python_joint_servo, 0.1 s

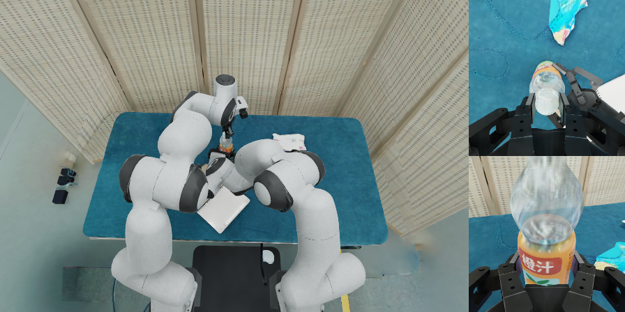R joints 19 40 20 -114 -120 120 102, 611 65 77, 89 -20 -41, -22 -98 0, 57. L joints -21 22 4 -103 -1 125 5, 617 62 212, 1 1 -100, -92 -39 -1, 29. Camera -86 15 1228, 50 1 -87, 3 -100 1
right.servo_j([0.335, 0.697, 0.351, -1.996, -2.089, 2.101, 1.774])
right.gripper.move(0.057)
left.servo_j([-0.362, 0.376, 0.062, -1.793, -0.010, 2.174, 0.092])
left.gripper.move(0.029)

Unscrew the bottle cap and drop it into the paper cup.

right.servo_j([0.330, 0.696, 0.352, -1.997, -2.082, 2.110, 1.771])
right.gripper.move(0.017)
left.servo_j([-0.412, 0.376, 0.121, -1.791, -0.057, 2.163, -0.366])
left.gripper.move(0.000)
